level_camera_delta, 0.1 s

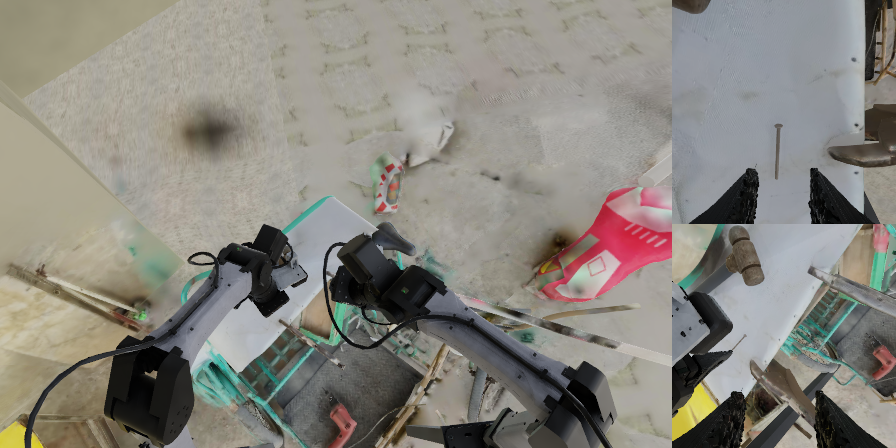R -4 747 244, -44 84 30, 87 49 -10, 38. L -167 859 249, 3 100 1, 62 -1 -78, 29. Camera 916, -2 88 47, 100 2 0

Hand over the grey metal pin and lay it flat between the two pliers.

R500500500500500500499 L498525501498504505499
